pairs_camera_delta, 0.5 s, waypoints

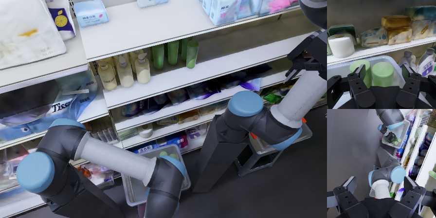R 270 -27 410, -1 43 90, -58 -74 34, 85. L 60 347 1424, 5 -65 76, 100 4 -2, 66. Camera 939, 0 -52 -85

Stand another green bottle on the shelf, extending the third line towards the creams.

R: position x=+0 y=+0 z=+0 rotation rx=-0.1 ry=+0.0 rz=+0.0 | L: position x=+22 y=-1 z=+12 rotation rx=+0.1 ry=-14.7 rz=-24.5 grip=+1
